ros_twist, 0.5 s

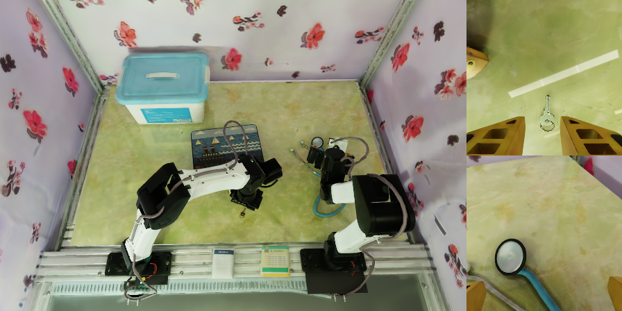R 366 -351 60, 85 -30 -44, -31 -95 3, 93. L 181 -35 40, 0 2 -100, -41 -91 -2, 25. Camera -152 11 960, 49 -1 -87, -2 -100 0

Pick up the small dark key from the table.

right_twist: {linear: {x: 0.000, y: 0.000, z: 0.000}, angular: {x: 0.00, y: 0.00, z: 0.00}}
right_gripper: {position: 0.093}
left_twist: {linear: {x: -0.009, y: -0.003, z: -0.022}, angular: {x: -0.01, y: 0.00, z: -0.01}}
left_gripper: {position: 0.023}
